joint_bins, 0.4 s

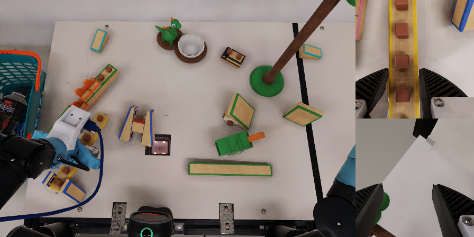R joints 15 48 -23 59 -58 1, 280 -390 338, 82 -52 23, -14 -57 -81, 59. L joints -19 72 -36 3 45 6, 223 227 43, 24 -4 -97, -40 -91 -6, 32. Camera 117 -22 690, 28 1 -96, 1 -100 0

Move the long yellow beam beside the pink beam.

128 128 128 128 128 128 164 128 135 130 128 119 127 74
